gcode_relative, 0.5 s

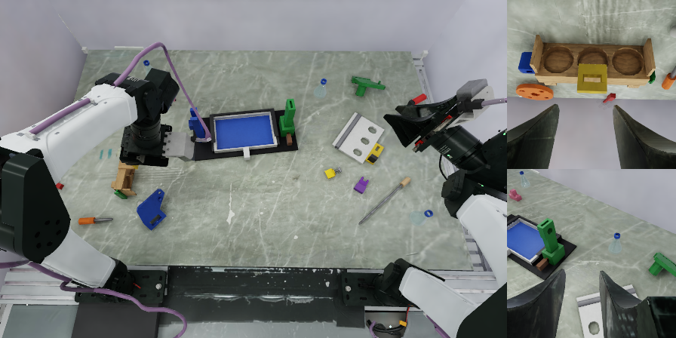R 339 -295 233, 78 63 0, 63 -78 0, 33. L 303 300 106, 2 30 -96, -100 -1 -3, 52. Camera 1 -1 720, 39 1 -92, 1 -100 0

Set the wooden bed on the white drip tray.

T1 G91 G1 X0.0 Y0.0 Z0.0 A0.0 B0.0 C0.0 S33.5
T2 G91 G1 X0.3 Y2.1 Z0.2 A0.1 B0.2 C0.1 S51.1
